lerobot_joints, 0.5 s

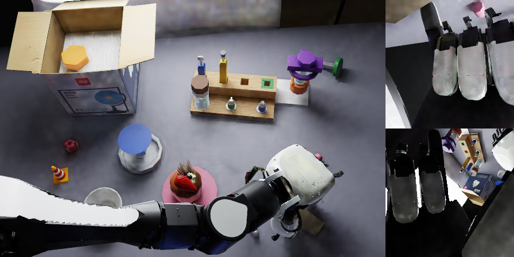R joints 24 -30 23 -43 -72 -54, 354 -277 245, 1 0 -100, -99 -15 -1, 93, tips 34 133 69, 38 10 77, 22 73 5, 37 71 -9, 48 71 -25. L joints 29 -98 62 105 30 -41, 339 -137 13, -47 -53 -71, 75 -66 1, 39, tips 44 -103 71, 44 -38 74, 22 -72 11, 34 -72 -3, 47 -70 -18. Camera 136 -7 712, 47 7 -88, 1 -100 -8
{"right_j1.pos": 24.3, "right_j2.pos": -30.0, "right_j3.pos": 22.7, "right_j4.pos": -42.9, "right_j5.pos": -72.3, "right_j6.pos": -53.6, "right_grip.pos": 100, "right_thumb_x.pos": 34.5, "right_thumb_y.pos": 133.0, "right_thumb_z.pos": 68.8, "right_index_x.pos": 38.4, "right_index_y.pos": 10.3, "right_index_z.pos": 77.2, "right_middle_x.pos": 22.1, "right_middle_y.pos": 73.5, "right_middle_z.pos": 4.7, "right_ring_x.pos": 36.7, "right_ring_y.pos": 71.4, "right_ring_z.pos": -9.1, "right_little_x.pos": 48.3, "right_little_y.pos": 70.5, "right_little_z.pos": -25.4, "left_j1.pos": 29.4, "left_j2.pos": -97.7, "left_j3.pos": 62.0, "left_j4.pos": 105.1, "left_j5.pos": 29.9, "left_j6.pos": -40.7, "left_grip.pos": 42, "left_thumb_x.pos": 44.3, "left_thumb_y.pos": -103.3, "left_thumb_z.pos": 71.0, "left_index_x.pos": 43.8, "left_index_y.pos": -37.8, "left_index_z.pos": 74.4, "left_middle_x.pos": 21.9, "left_middle_y.pos": -72.3, "left_middle_z.pos": 10.9, "left_ring_x.pos": 34.4, "left_ring_y.pos": -71.7, "left_ring_z.pos": -3.3, "left_little_x.pos": 47.0, "left_little_y.pos": -70.1, "left_little_z.pos": -18.2}

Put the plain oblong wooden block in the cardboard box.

{"right_j1.pos": 24.3, "right_j2.pos": -30.0, "right_j3.pos": 22.7, "right_j4.pos": -42.9, "right_j5.pos": -72.3, "right_j6.pos": -53.6, "right_grip.pos": 100, "right_thumb_x.pos": 34.5, "right_thumb_y.pos": 133.0, "right_thumb_z.pos": 68.8, "right_index_x.pos": 38.4, "right_index_y.pos": 10.3, "right_index_z.pos": 77.2, "right_middle_x.pos": 22.1, "right_middle_y.pos": 73.5, "right_middle_z.pos": 4.7, "right_ring_x.pos": 36.7, "right_ring_y.pos": 71.4, "right_ring_z.pos": -9.1, "right_little_x.pos": 48.3, "right_little_y.pos": 70.5, "right_little_z.pos": -25.4, "left_j1.pos": 29.5, "left_j2.pos": -97.9, "left_j3.pos": 62.3, "left_j4.pos": 105.6, "left_j5.pos": 29.6, "left_j6.pos": -41.0, "left_grip.pos": 17, "left_thumb_x.pos": 44.7, "left_thumb_y.pos": -96.3, "left_thumb_z.pos": 69.4, "left_index_x.pos": 44.1, "left_index_y.pos": -43.9, "left_index_z.pos": 72.6, "left_middle_x.pos": 21.9, "left_middle_y.pos": -72.3, "left_middle_z.pos": 10.9, "left_ring_x.pos": 34.4, "left_ring_y.pos": -71.7, "left_ring_z.pos": -3.3, "left_little_x.pos": 47.0, "left_little_y.pos": -70.1, "left_little_z.pos": -18.2}
